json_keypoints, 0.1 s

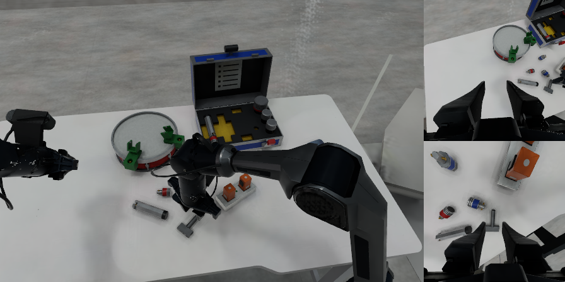R 235 9 58, -1 -1 -100, -69 -73 1, 31. L 300 294 205, 57 -12 -81, -21 -98 0, 43. Camera -107 13 723, 65 -8 -76, -10 -99 2
{"right": {"points": [236.3, 9.9, 178.5, 252.9, 27.6, 58.2, 217.8, -9.5, 58.8]}, "left": {"points": [232.5, 308.5, 303.1, 294.0, 262.9, 205.4, 307.0, 324.4, 205.1]}}

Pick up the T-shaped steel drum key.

{"right": {"points": [235.9, 9.6, 160.2, 252.6, 27.8, 40.2, 218.6, -8.2, 40.2]}, "left": {"points": [232.5, 308.4, 303.2, 293.9, 262.7, 205.5, 307.0, 324.5, 205.2]}}
